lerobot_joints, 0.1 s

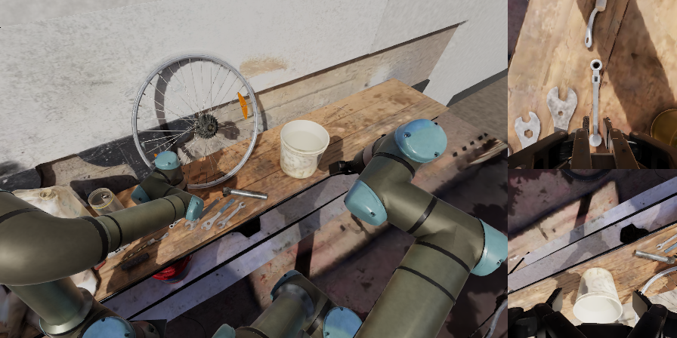R joints 46 -128 110 -95 -71 -40, 370 -357 420, 48 -1 -88, -1 100 -2, 87. L joints 63 -78 120 -132 -91 16, 484 207 46, -1 0 -100, 67 74 0, 20. Camera -71 -55 980, 63 -3 -77, -4 -100 1
{"right_j1.pos": 45.9, "right_j2.pos": -127.9, "right_j3.pos": 110.2, "right_j4.pos": -95.1, "right_j5.pos": -71.3, "right_j6.pos": -40.4, "right_grip.pos": 100, "left_j1.pos": 63.0, "left_j2.pos": -77.9, "left_j3.pos": 120.1, "left_j4.pos": -132.4, "left_j5.pos": -90.6, "left_j6.pos": 15.8, "left_grip.pos": 23}

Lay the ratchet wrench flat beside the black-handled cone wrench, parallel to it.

{"right_j1.pos": 45.9, "right_j2.pos": -127.9, "right_j3.pos": 110.2, "right_j4.pos": -95.1, "right_j5.pos": -71.3, "right_j6.pos": -40.4, "right_grip.pos": 100, "left_j1.pos": 63.2, "left_j2.pos": -84.4, "left_j3.pos": 119.9, "left_j4.pos": -128.5, "left_j5.pos": -90.5, "left_j6.pos": 13.2, "left_grip.pos": 71}
